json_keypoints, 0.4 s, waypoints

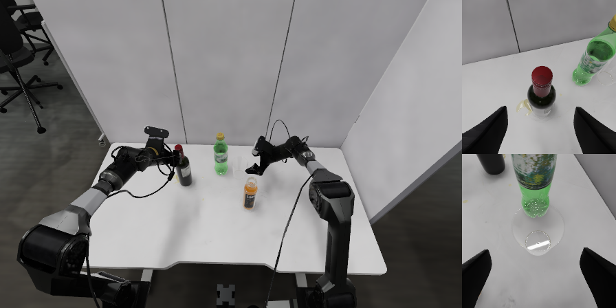R 492 -98 127, 21 67 -72, 95 -31 -1, 93. L 406 210 263, 68 -16 -72, -23 -97 0, 68. Camera -120 -18 898, 65 1 -76, 3 -100 1
{"right": {"points": [467.1, -178.1, 212.5, 438.6, -80.9, 127.1, 545.7, -115.6, 126.0]}, "left": {"points": [324.5, 229.2, 349.2, 395.4, 167.3, 262.8, 416.0, 252.5, 263.1]}}

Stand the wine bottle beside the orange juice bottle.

{"right": {"points": [467.1, -178.1, 212.8, 438.3, -80.9, 127.2, 545.9, -115.7, 126.2]}, "left": {"points": [383.7, 214.6, 291.7, 455.1, 161.2, 204.0, 471.5, 229.6, 203.9]}}
